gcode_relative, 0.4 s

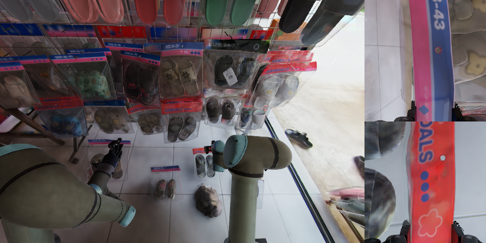R 641 -326 132, 36 -13 -92, 93 3 36, 45. L 559 326 459, 97 -6 -25, 25 -2 97, 38. Camera 167 -13 1150, 61 -5 -79, -5 -100 2

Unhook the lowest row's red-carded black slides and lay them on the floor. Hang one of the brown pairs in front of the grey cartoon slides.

T1 G91 G1 X6.6 Y1.6 Z-48.8 A-0.3 B5.2 C-0.1 S4.4
T2 G91 G1 X21.1 Y14.4 Z62.1 A-0.2 B-2.6 C1.6 S0.2
